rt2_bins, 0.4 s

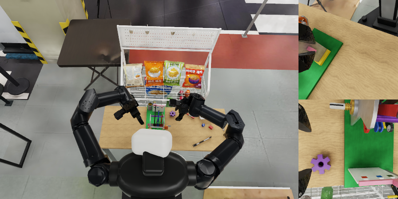R 488 -198 79, 6 26 -96, 100 -4 5, 72. L 399 60 137, -20 -37 -91, 86 37 -34, 19. Camera -112 20 1347, 50 -1 -86, 0 -100 1

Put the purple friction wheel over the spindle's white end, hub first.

0 156 139 112 80 137 143 70 127 135 128 127 165 172 198
